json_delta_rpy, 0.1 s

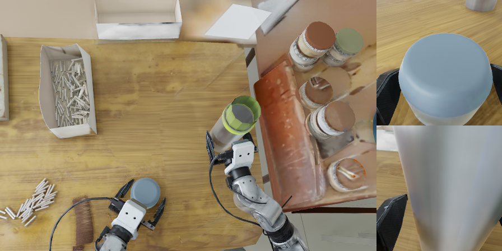R 385 -32 71, 97 19 -16, 19 -98 1, 82. L 245 161 21, 81 -52 -28, -54 -84 0, 82. Camera 130 191 876, 31 -15 -94, -5 -99 14

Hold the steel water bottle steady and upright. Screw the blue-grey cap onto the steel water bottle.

{}
